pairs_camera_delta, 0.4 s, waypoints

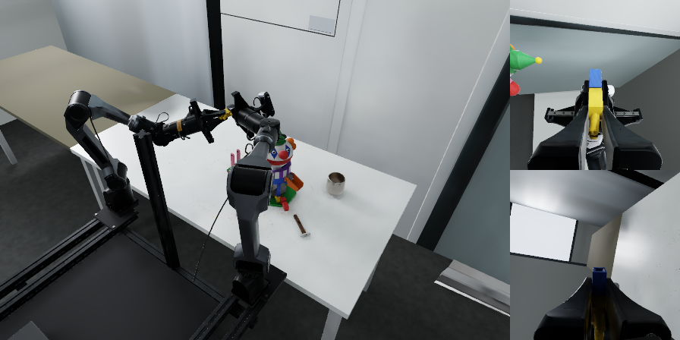R -73 -199 1131, -53 -39 75, 28 75 59, 13. L -106 -179 1121, 95 -27 -12, -29 -76 -59, 13. Camera 948, 1 -77 -63

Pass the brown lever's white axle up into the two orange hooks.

R: rotation rx=+0.0 ry=+0.0 rz=+0.1 grip=+11 | L: grip=-13
